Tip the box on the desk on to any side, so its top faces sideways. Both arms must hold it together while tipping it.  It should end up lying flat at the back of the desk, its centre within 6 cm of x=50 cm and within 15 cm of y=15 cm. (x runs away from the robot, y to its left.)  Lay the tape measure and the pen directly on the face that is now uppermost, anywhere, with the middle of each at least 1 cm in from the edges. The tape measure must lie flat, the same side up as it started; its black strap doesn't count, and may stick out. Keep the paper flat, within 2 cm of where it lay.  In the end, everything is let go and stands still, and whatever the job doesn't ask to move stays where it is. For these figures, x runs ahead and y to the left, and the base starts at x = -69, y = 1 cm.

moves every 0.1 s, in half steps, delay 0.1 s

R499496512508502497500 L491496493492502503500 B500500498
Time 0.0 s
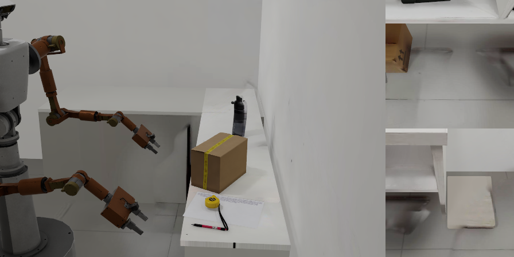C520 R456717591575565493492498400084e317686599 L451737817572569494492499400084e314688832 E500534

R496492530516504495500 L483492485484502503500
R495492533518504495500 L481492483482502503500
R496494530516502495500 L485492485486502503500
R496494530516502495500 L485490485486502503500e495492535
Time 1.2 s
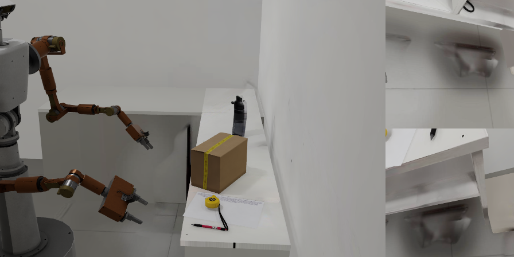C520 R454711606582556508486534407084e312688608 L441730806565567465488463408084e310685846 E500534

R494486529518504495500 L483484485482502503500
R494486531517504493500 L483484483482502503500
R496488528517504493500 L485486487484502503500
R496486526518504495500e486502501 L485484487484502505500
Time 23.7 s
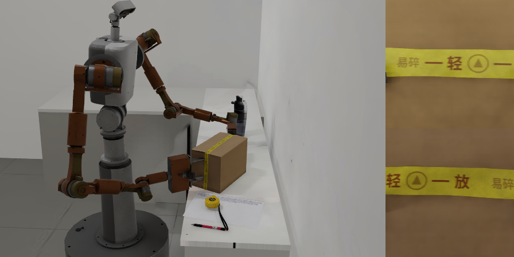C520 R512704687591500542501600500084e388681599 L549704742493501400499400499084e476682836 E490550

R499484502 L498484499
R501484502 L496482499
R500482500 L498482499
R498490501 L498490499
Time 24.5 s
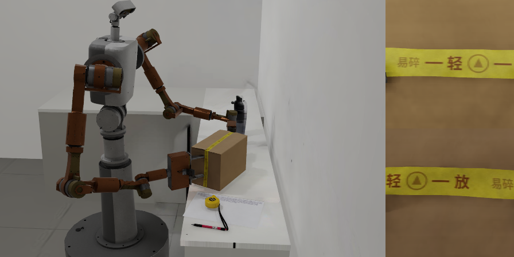C520 R512701687591500542500600499084e387680599 L549701742493501400500400499084e475682839 E490550

hold
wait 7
R510494499504496505500 L501494498504496505500
R519488495508492512500 L506488498508494512500
R519490495507494510500 L502490501507496510500
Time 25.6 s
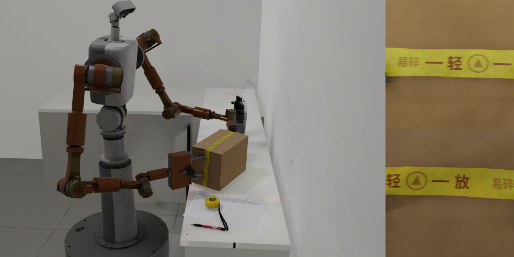C520 R515700686589504545494600503084e389680597 L550700743496504400506400496084e474682840 E490550

R519492495505494511500 L504492499507496510500
R521490494508492514500 L506492498508494514500
R523488492508492514500 L506488498510494514500e497500528
R519490495505494511500 L504492499507496510500e502498529
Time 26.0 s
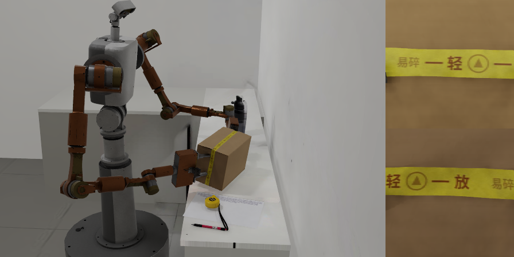C520 R519698685586509549484598509084e392680594 L551698743500510400516402490084e472683842 E490550

R519490495505494511500 L504494501508494512500
R521490494508494514500 L506492500508494514500
R525490493508494514500 L506492500508494514500
R521492494506494513500 L506494498508494512500
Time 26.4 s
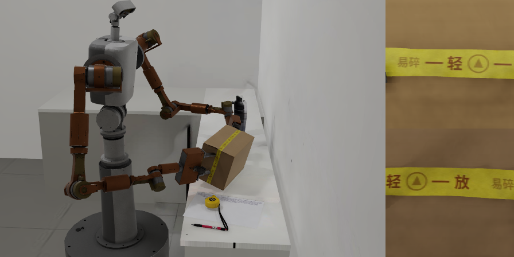C520 R523696683583515554474596513084e397680592 L553696743504515401526405486084e473682846 E490550

R521492494506494513500 L504494499508496512500
R524492496508492514500 L506494500508494514500
R525492493506492515500 L508494500506492515500
R521492494505494511500 L506494498506496513500
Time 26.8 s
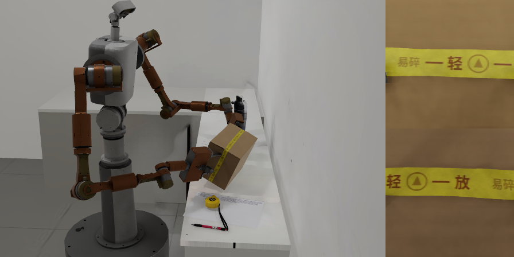C520 R528695682578521559463591516084e403680589 L555695743507521403538409483084e474682849 E490550

R522494496506494513500 L506494498506496513500e512494513
R525496493507492517500 L508496498506494515500
R526492495507492517500 L508496498509494516500
R521494494506494513500 L506496498506494513500
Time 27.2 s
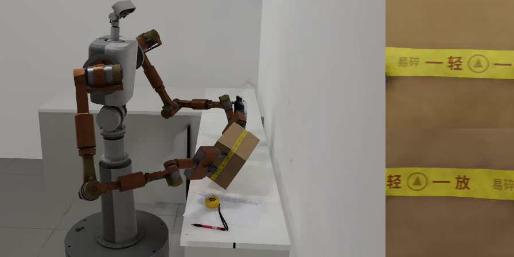C520 R533694681572527564451585519084e411679587 L557694743509527404550415480084e475681850 E490550

R522496496506494513500 L506498500505494511500
R526498495506492515500 L508498498506494515500
R528498494507492517500 L508498498507494517500
R522498496504494513500 L506498498506494513500
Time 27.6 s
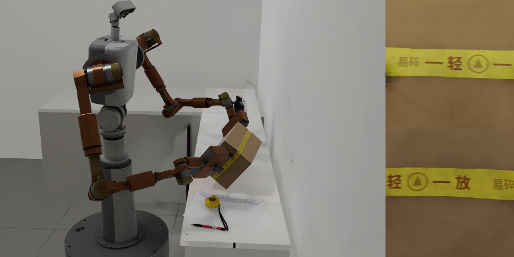C520 R538694679565532569441578520084e420678584 L559694743510532406560423480084e477680851 E490550

R522498496504494513500 L508500498504494513500
R526500495505492517500 L508502498505494517500
R528498496505492517500 L508500498505494517500
R522498496504494513500 L508500498504494513500
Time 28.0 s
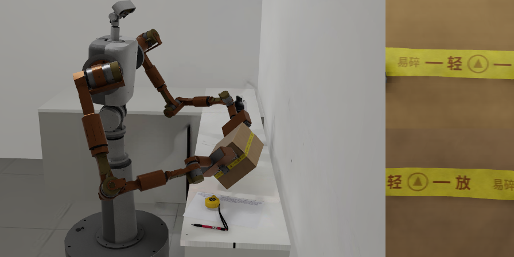C520 R543694678557537573431570519084e429676582 L561694743511537408570431481084e480679851 E490550

R522500496504494513500 L508502500504494513500
R526502497505494517500 L508502498504494515500
R526502497505494517500 L508502498504494515500
R522502498504494513500 L506502498504496513500
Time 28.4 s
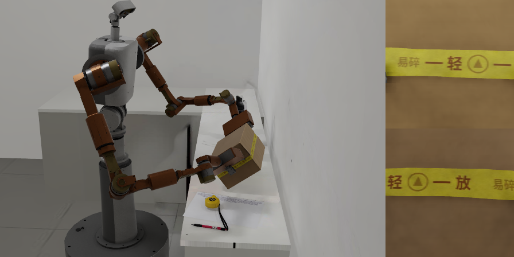C520 R548694677549541577422560518084e438674582 L562695743511541409578440483084e482678850 E490550

R522502498504494513500 L508504498502494514500
R524504497505492517500 L508506498502494516500
R526504497505492517500 L508506498503494518500
R522504498502494514500 L508504498504494513500
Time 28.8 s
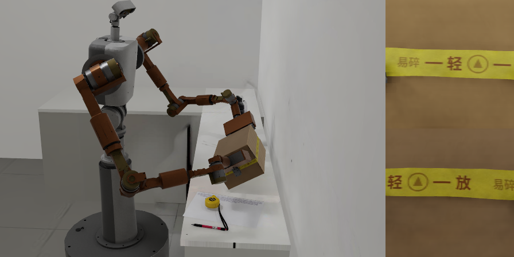C520 R553696677540544580415550515084e448672583 L564696742510544411586451485084e484677849 E490550

R522506498502494514500 L506506498504494513500
R524506497502494516500 L508510498502494516500
R524508497503494518500 L510510497500494516500
R520506499502494514500 L508506498501496512500
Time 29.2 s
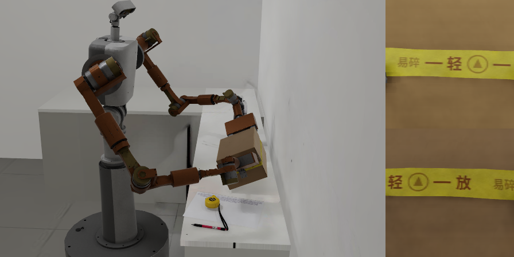C520 R558698676530547583408538511084e458669586 L566698742509547412592463489084e487675847 E490550

R521508500502496514500 L510508497502496514500
R523510500503498518500 L514512498501496518500
R522512498503498520500 L514512498501498520500
R518508499502498514500 L512508497502498514500
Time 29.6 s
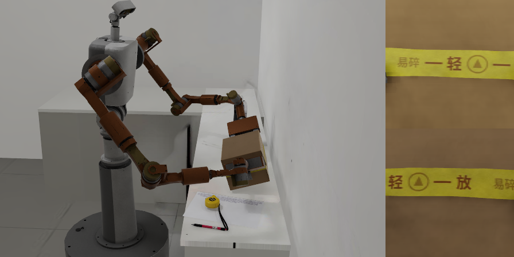C520 R562700676523549584404527510084e465667589 L568701742505549413596474491084e491673845 E490550

R516510500502498516500 L513510496502500514500
R518516499503500520500 L518516497501500518500
R522518498501500520500 L519518495501500520500
R518512499500500516500 L515512496502500516500
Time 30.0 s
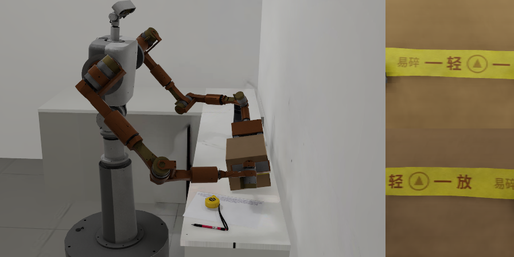C520 R566703675515550585401513510084e473664594 L572705742499551414599487491084e497669842 E490550

R516512500502500516500 L516512498502500516500
R516516500503500518500 L517516495501500518500
R515514500502500514500 L515514496500500515500
R508512500500500506500 L506512498500500506500
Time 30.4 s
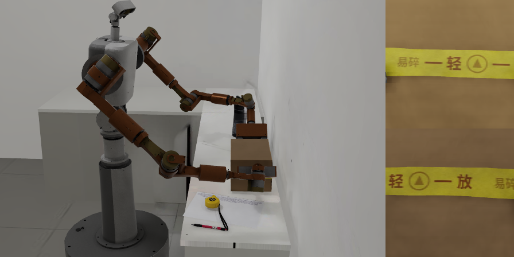C520 R569707675509551586401502510084e479661598 L575708741493551414600499491084e502665838 E490550

R502512501 L501512498
R500510500 L499510498
R500506500 L500506500
R500508492 L500508508
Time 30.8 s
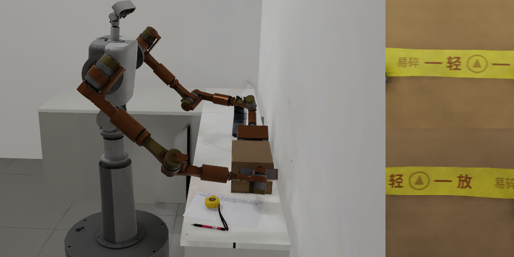C520 R570709674509551586401501510084e481661600 L575709741492551414600499491084e504664836 E490550

R498510484 L500510516
R499498480 L501498520
R499486480 L502486522
R498488486 L502488516
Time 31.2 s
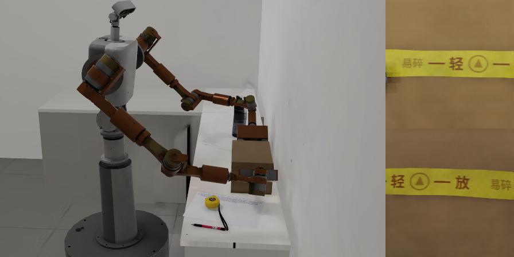C520 R569708672508551586400501509084e480660599 L575709743492550414600499490084e504664838 E490550

R500484492 L501484510
R499478490 L500478508
R499474490 L500476508
R500482494 L500484508
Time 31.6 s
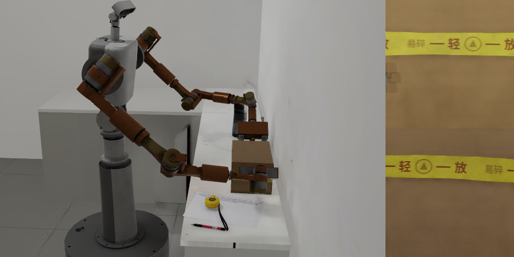C520 R569704670508551586400501509084e480660596 L576704745492550414600499491084e504664840 E490550

R500482494 L502482506
R498476494 L501476504
R499474496 L499474504
R499484498 L499484504
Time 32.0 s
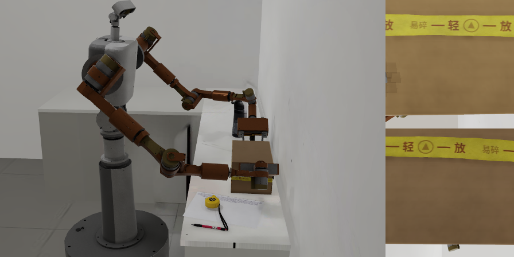C520 R569699669508551586400501509084e480659594 L576699746492550414600499491084e504664842 E490550

R499496498 L501496502
hold
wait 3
L496496501e499502502
L483486507e489510511
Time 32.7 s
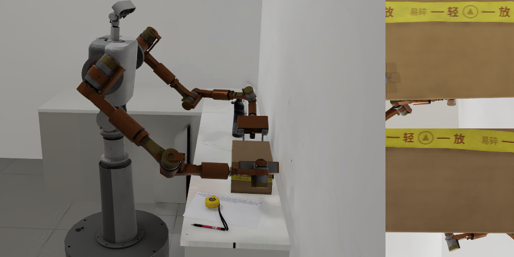C520 R569698669508550586400501509084e480658593 L575698746492550414600499491084e503665843 E490550

L466474513e475520523
L451464518e465524532
L440462523e459528538
L436462524e457526539
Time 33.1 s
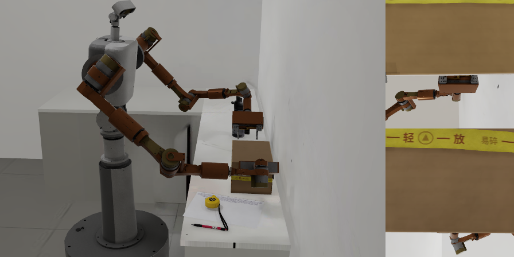C520 R569698669508550586400501509084e480658593 L565690750492549413600499491084e497669849 E490550

L438464523e458522536
L448470521e467518530
L466484513e478510519
L487494506e491504507
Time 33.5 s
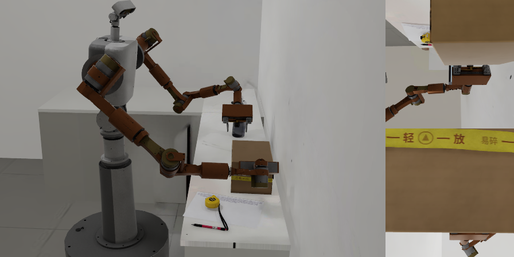C520 R569698669508550586400501509084e480658593 L554683753492549413600499490084e490672854 E490550

hold
hold
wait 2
R481506499494494500500e496500495
R434524495475476499500e493496481
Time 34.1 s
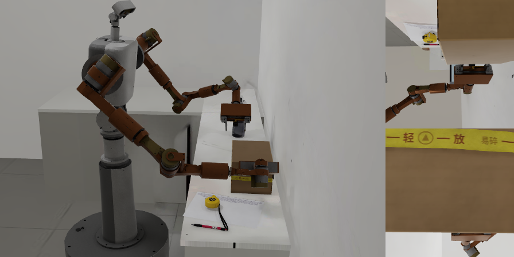C520 R567698669507552585400502507084e479658592 L554683754492550414600499490084e490673855 E490550

R388544477451460497500e487492466
R373552452441454496500e482490459
R388546442443460495500e484490463
R433532452462478496500e489494474
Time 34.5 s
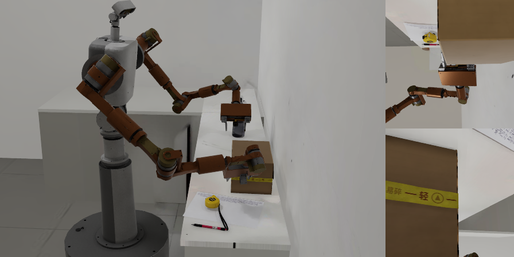C520 R543708661487581557403501476084e477657586 L554684754492550414600499490084e490673855 E490550

R476510480485492498500e495498489
R496502495
R498500501
hold
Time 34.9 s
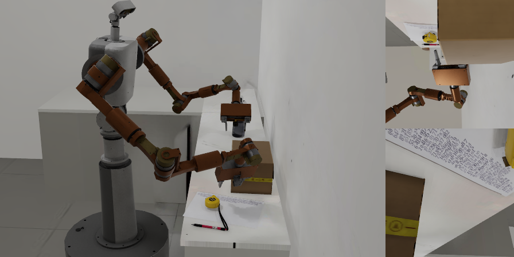C520 R540710658486585551404500473084e475656584 L554684754492550414600499490084e490673855 E490550

hold
R491506498496496499500e500500500
R469516494479488498500e502500501
R446524486459480493500e507498502
R437524474444476486500e507496502
R442518464440476477500e507496502
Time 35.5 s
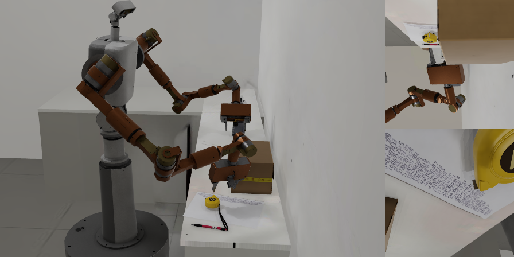C520 R529715654486596522408495462084e476656584 L554684754492550414600499490084e490673855 E490550

R456504460442478470500e507496502
R470490465452484468500e507496502
R481482476465488470500e505498503
R491486484480492481500e504498501
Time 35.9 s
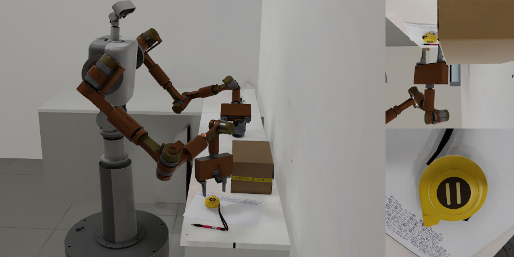C520 R522714646507599485412499452084e477655584 L554684754492550414600499490084e490673855 E490550

R498494494494498493500e502498499
hold
hold
hold
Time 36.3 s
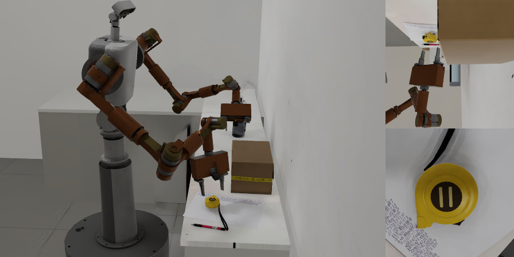C520 R521713646511598483413501451084e477655584 L554684754492550414600499490084e490673855 E490550

hold
R501512504500496500500
R502524508500492500500
R500520506
R499520502
R501524502500498500500
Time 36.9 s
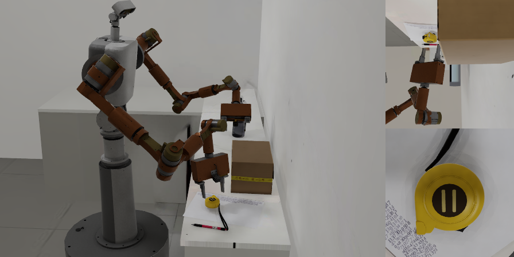C520 R522717647512598482414501448084e476657585 L554684754492550414600499490084e490673855 E490550

R501526502e484518509
R500526500e484520509
R496526499
R498522501
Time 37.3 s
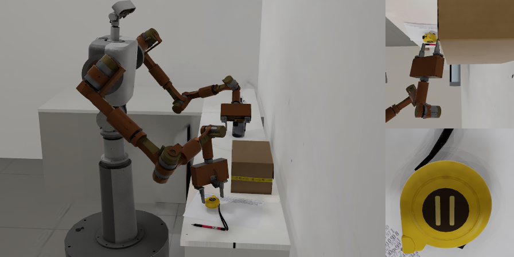C520 R522723647512598482415501448084e474659586 L554684754492550414600499490084e490673855 E490550

R500518500
R500516500
R500514500
R498510501
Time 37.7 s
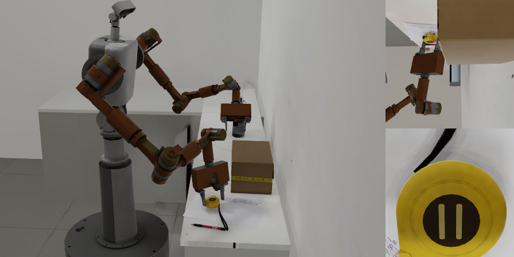C520 R522726647512598482415501448084e473660586 L554684754492550414600499490084e490673855 E490550

R498508501
R500504500500498500467
R501502502500498500467
R500500500500500500487
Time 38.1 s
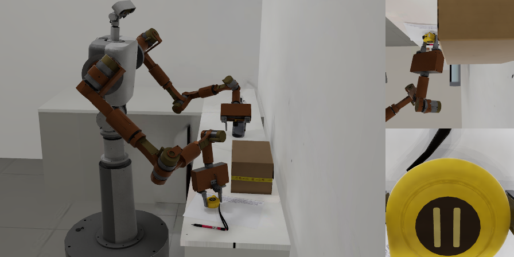C520 R522727647512598482415501447061e473660586 L554684754492550414600499490084e490673855 E490550

R500500500500500500491
R500500500500500500491
R502500501500500500491
R500488500
R500476500
R502482499
R502482501
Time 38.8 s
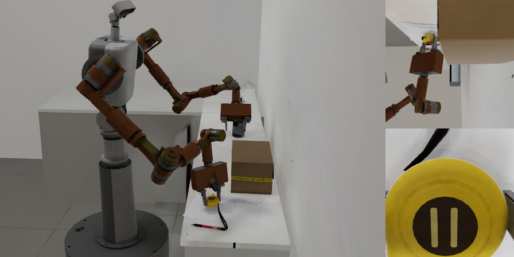C520 R521724647511598482415500447061e474660586 L554684754492550414600499490084e490673855 E490550

R500474500
R500480500
R500494500
Re495508505
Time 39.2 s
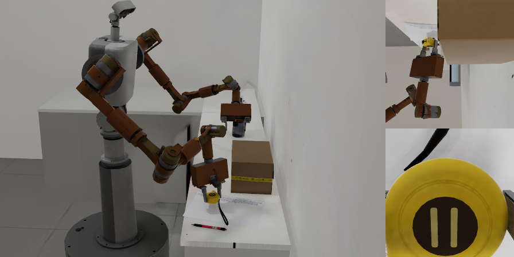C520 R521721647511598482415500447061e474659586 L554684754492550414600499490084e490673855 E490550

Re495508505
hold
hold
hold
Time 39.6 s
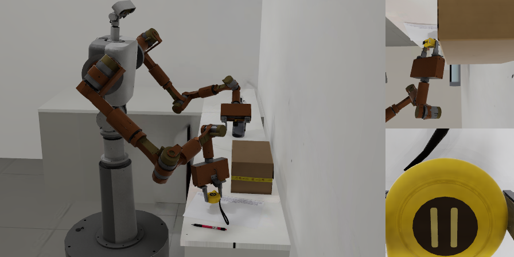C520 R522721646512598482415500447061e476659588 L554684754492550414600499490084e490673855 E490550

hold
R521480507499498496490e511498511
R570430522500494492490e533494538
R612376535501490487490e558486567
R615348541503490487490e569478583
R589362536502492491490e561476577
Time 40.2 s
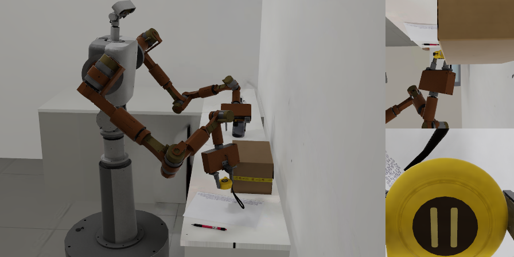C520 R540698652520597483419506441061e483657596 L554684754492550414600499490084e490673855 E490550

R551410525503496495490e540482553
R522462511e516492520
R504492501
hold
